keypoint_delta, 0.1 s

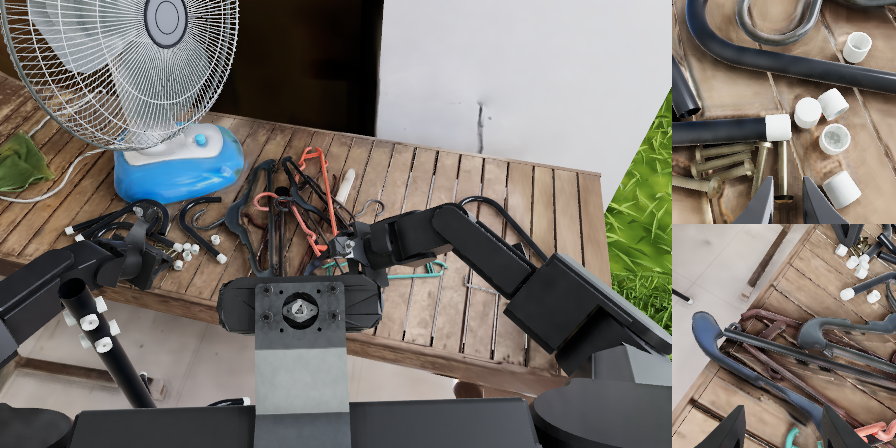R -17 707 538, -80 59 10, -19 -41 89, 38. L -320 787 624, 38 70 61, 85 0 -53, 14. Camera 802, 0 74 67, 100 0 0

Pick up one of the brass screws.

R491491511500502501498495507 L501501500502501496495500501
